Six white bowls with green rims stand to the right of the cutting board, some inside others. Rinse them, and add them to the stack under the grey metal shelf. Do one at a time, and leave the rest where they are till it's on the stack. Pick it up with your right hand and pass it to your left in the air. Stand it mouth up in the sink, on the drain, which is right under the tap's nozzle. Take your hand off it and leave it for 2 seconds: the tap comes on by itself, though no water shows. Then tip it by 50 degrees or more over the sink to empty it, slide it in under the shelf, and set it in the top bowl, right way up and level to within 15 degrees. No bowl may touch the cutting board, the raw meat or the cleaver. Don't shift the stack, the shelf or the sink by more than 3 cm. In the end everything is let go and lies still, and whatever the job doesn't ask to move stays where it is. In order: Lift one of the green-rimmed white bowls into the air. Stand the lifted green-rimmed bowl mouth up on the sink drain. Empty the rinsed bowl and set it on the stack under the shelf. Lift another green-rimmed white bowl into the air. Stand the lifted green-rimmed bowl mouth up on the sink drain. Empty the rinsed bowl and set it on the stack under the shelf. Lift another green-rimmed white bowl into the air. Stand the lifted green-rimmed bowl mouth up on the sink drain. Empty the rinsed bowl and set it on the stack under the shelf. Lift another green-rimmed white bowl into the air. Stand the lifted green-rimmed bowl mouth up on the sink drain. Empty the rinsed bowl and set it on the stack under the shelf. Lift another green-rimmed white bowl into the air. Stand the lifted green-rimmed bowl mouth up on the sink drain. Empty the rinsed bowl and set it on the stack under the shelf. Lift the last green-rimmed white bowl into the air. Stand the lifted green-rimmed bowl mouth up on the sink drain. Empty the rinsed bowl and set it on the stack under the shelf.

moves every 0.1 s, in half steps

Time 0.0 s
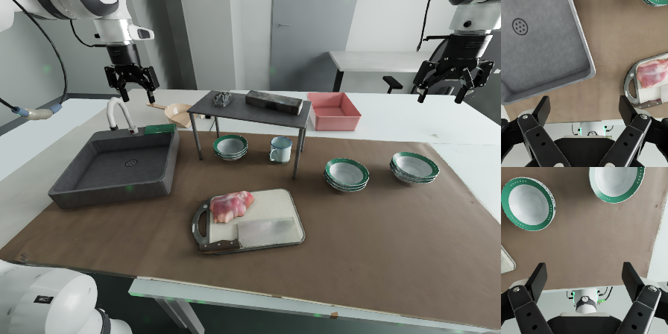C541 R627568387503600492598496480087e607518276 L411573411499600492598500481087e402518299

R496514501503502504460 L515508494501496494460
R492530499505506509460 L532516485503494490460
R482560499511512519460 L566534470503488477460
R475586495514518528460 L595546456505480467460
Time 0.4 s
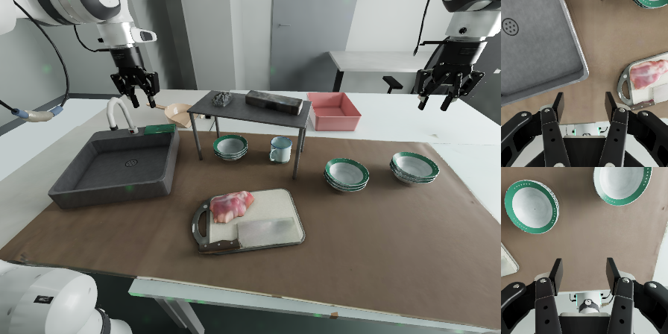C541 R626573389498600494598500478050e607518276 L417576411505600492598493483050e402518297

R468614486519524538475 L624560436508474456474
R464632477525530545483 L640568421509470452486
R459642469527532549495 L651572408509468448500
R456646464527534551500 L652576404509466448500
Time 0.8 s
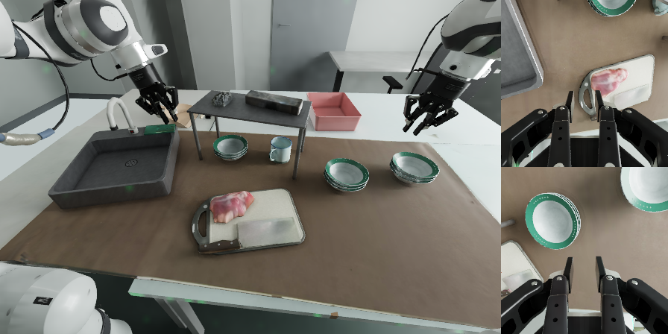C541 R620594390476597506591524467029e608517271 L438586404531595497595469495030e401517287

R456644464527532549500 L650576402509464446500
R459640465527530547500 L648578404510464446500
R462630473524524539500 L644576405509464446500
R465620479521520531500 L642576407509464448500
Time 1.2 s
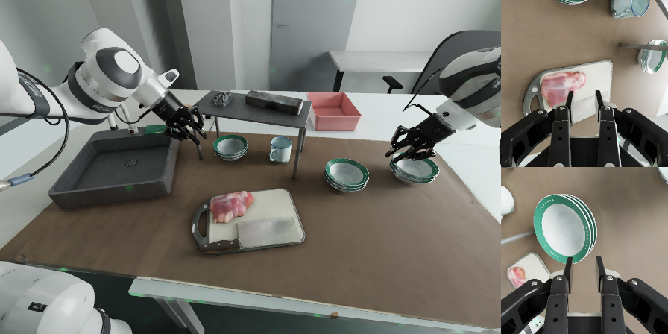C541 R614617388456587522577549459029e608516268 L463597393557582507581443510030e400516274

R470598488515516520500 L627568413509468452500
R472586500510512513500 L614564421510472458500
R477564509507506507500 L584548438508478469500
R482548515505502503500 L562534453507484477500
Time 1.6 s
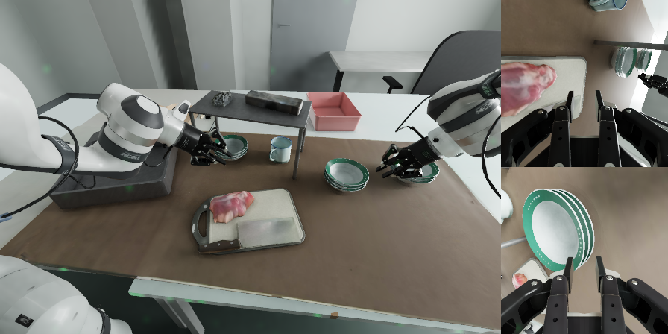C541 R610630386451583528571556457029e608517270 L481608382572567519565426518030e398517270

R490528514 L533512473506490485500
R496512513 L514500486505494491500
R498502512 L503494493503498495500
R498496512 L499492496
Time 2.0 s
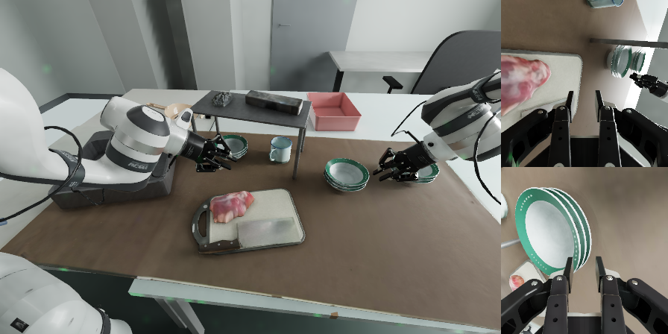C541 R609633386451583527571556457029e608517272 L484610380574564521561424520030e398517270

R498496512 L499492496
R498496512 L499492496
R499496508 L499492496
R499498506 L499494496
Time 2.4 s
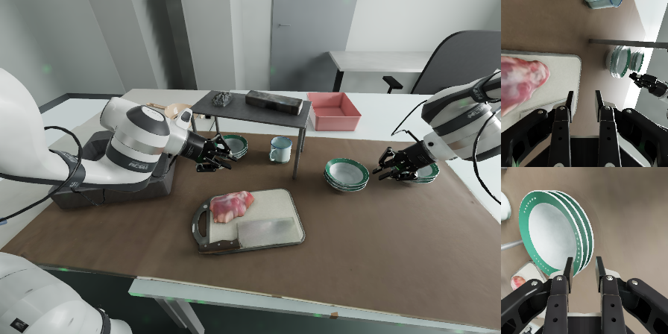C541 R609632387451582529571557458029e608517272 L484609380574564522561423519030e398517269

R501498504 L499494494
L499496494
L499498496
hold
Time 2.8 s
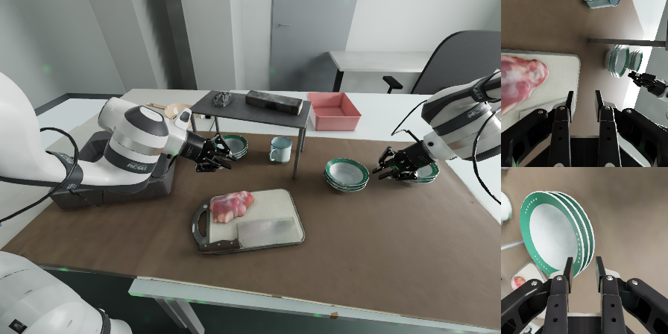C541 R609632388451582529571557458029e608517273 L484609380574563522560422519030e397517269

hold
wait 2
R493512505
R485522508
R480534513
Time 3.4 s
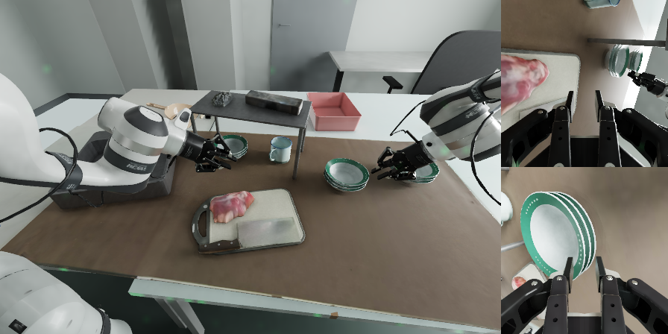C541 R608633388451582530570557458029e608517274 L484608379574563522560422519030e397517268

R476542514
R480538513
R486530512
R493518509
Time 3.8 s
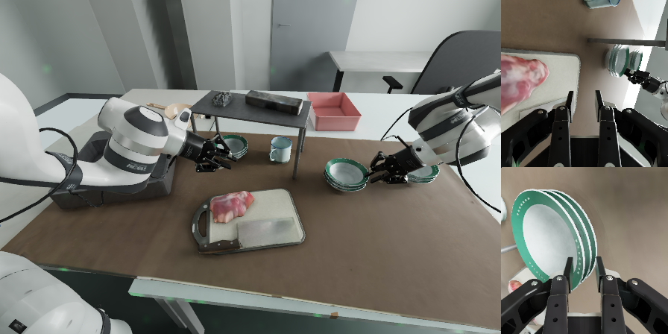C541 R604639390451582529571557458029e608519277 L484608379574563522560422519030e397517268

R499506506
hold
hold
hold
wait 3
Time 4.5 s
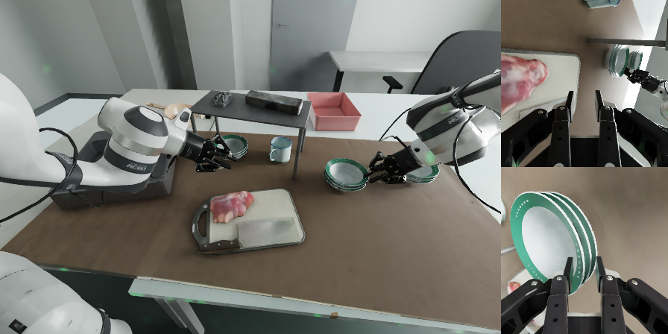C541 R604639391451582529571557458029e608519278 L484608379574563522560422519030e397517268

R500498498500500500470
R500498498500500500470
R500498498500500500471
R500498498500500500487
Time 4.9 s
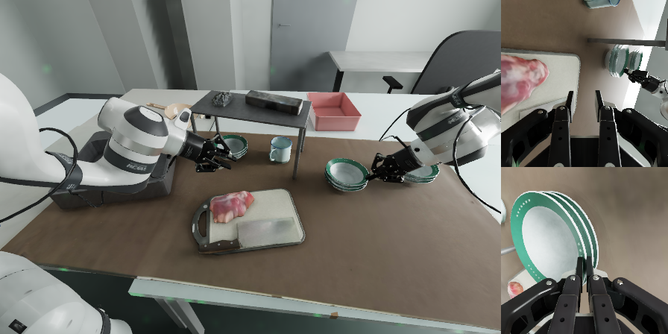C541 R604639391451582529571557458007e608519278 L484608379574563522560422519030e397517268

R500500498500500500493
R500500498500500500493
R500484498500500500493
R500466498
R500438498
R499412496500502502493
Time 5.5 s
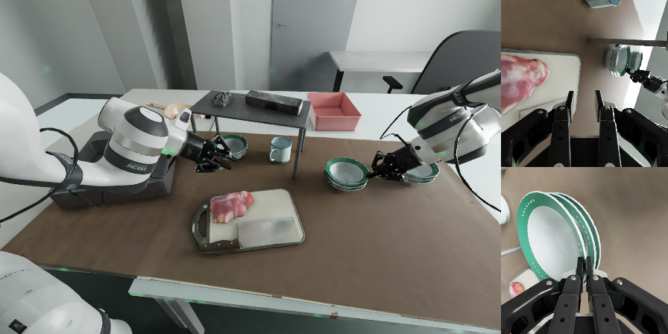C541 R604636392451582531571558459006e608518277 L484609379574563522560423519030e397517269

R499398490506502517493
R498396486515500532494
R480402473523500547495
R462410461530500552495
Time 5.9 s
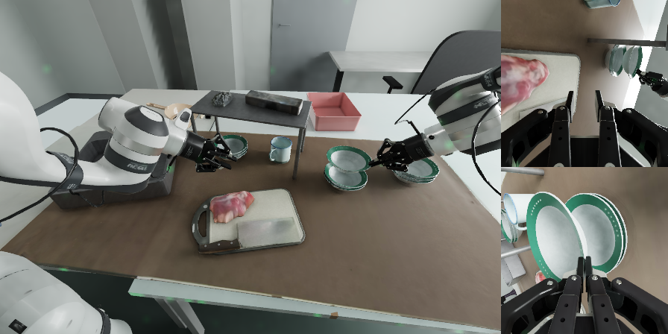C541 R602622393439570537560571464005e608517271 L484609380574563522560423519030e397517269

R420436437522500539495
R382456412514500524495
R350466396506500513495
R335470390503500506495
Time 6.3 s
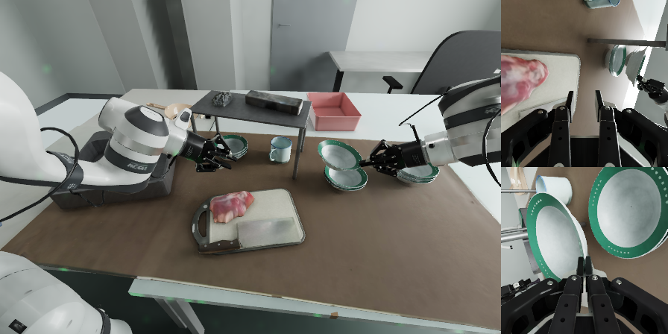C541 R586618385430558542549582470005e607515262 L484609380574563522560423519030e397517269

R332474397
R335478408500504500495
R335480433498506500495
R336482455498506500495
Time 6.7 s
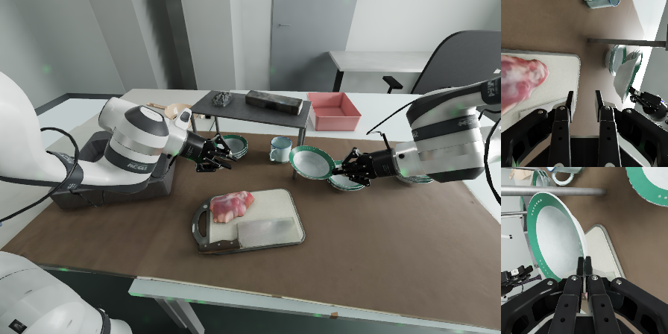C541 R560616375430557543550582471005e603515250 L484609380574563522560423519030e397517269

R336484483498506500495
R337486505498506500495
R351486521496506503495
R362490538496506503495
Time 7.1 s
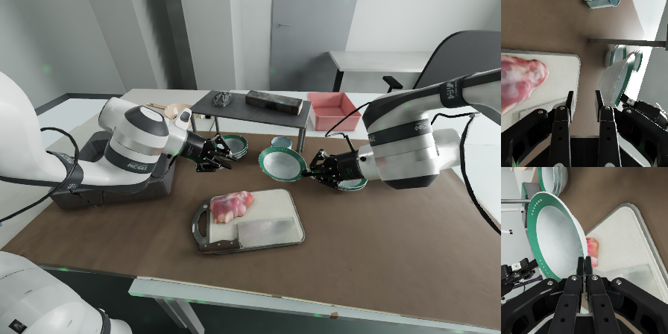C541 R536613372431557544550582472005e600515250 L484609380574563522560423519030e397517269

R391496542494504503495
R415502542494504503495
R448502534494504503495
R471500526496504503495
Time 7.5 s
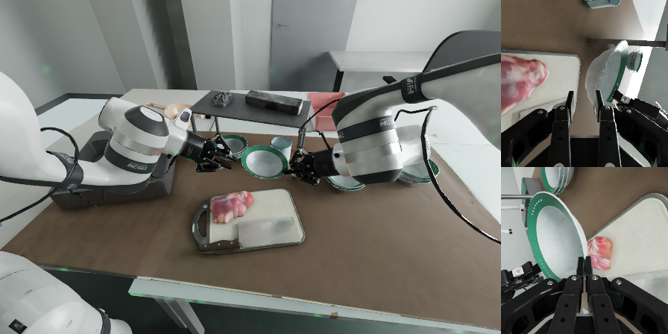C541 R524614376431558544550581471005e597515257 L484609380574563522560423519030e397517269

R486494518496504503495
R492490511499504504495
R493488509
R493490507
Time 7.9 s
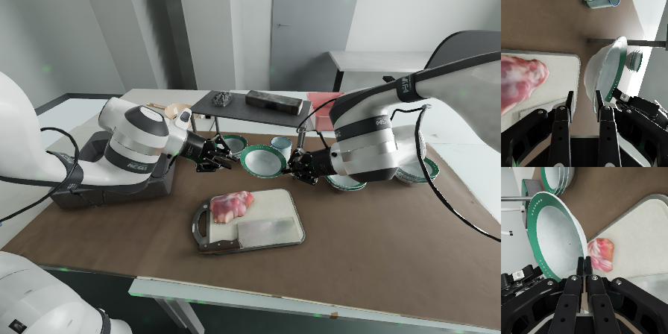C541 R523614377431558544549582470005e597515259 L484609380574563522560423519030e397517269

R495492507
R495494505
R496498503
hold
